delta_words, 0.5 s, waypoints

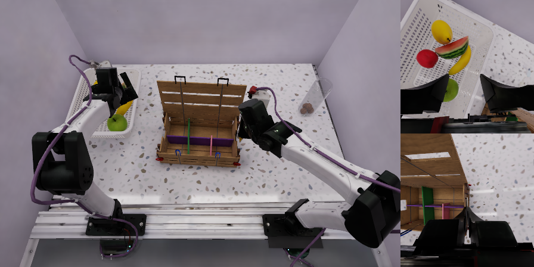R 155 696 425, -5 66 75, 99 11 -4, 3. L -316 715 575, -24 61 76, 91 -13 39, 84. Camera 850, 0 87 50, 100 0 0

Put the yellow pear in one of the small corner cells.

R right 6 down 3 near 2 tipaway 1 cw 2 close 3 L left 67 down 11 away 55 tipnear 6 ccw 18 tipleft 1 open 1
